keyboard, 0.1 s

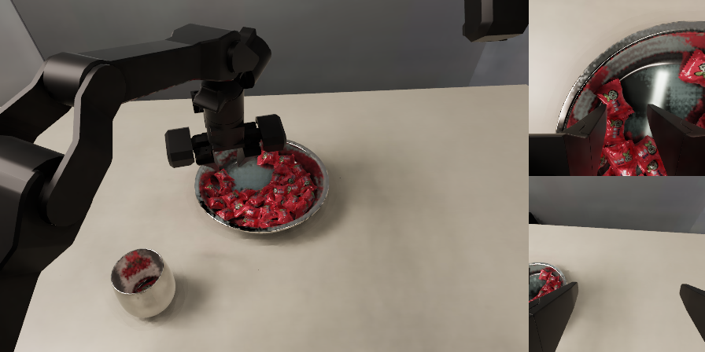R 262 154 381, -8 63 77, 99 1 10, 86. L -75 418 457, -8 96 26, 97 1 23, 34. Camera 464, -2 70 71, 100 3 0

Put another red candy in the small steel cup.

L> a1 q4 x1
